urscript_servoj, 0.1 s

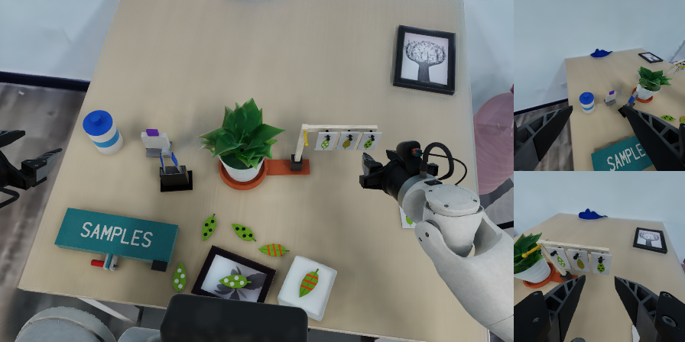R joints -86 -21 73 -123 80 34 -22, 466 -215 182, 75 30 -59, 33 -94 -6, 45. L joints 129 -42 -152 -120 -39 53 -48, 356 415 285, 77 -29 -57, -34 -94 1, 80. Camera 20 -25 988, 43 6 -90, 13 -99 0
servoj([-1.5094, -0.3748, 1.2800, -2.1545, 1.3906, 0.5962, -0.3855]) # right
rq_move(110) # right
servoj([2.2515, -0.7379, -2.6541, -2.0900, -0.6827, 0.9311, -0.8361]) # left
rq_move(0) # left

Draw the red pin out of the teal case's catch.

servoj([-1.5093, -0.3752, 1.2797, -2.1571, 1.3918, 0.5974, -0.3882]) # right
rq_move(113) # right
servoj([2.2735, -0.7341, -2.6585, -2.0941, -0.6621, 0.9133, -0.8516]) # left
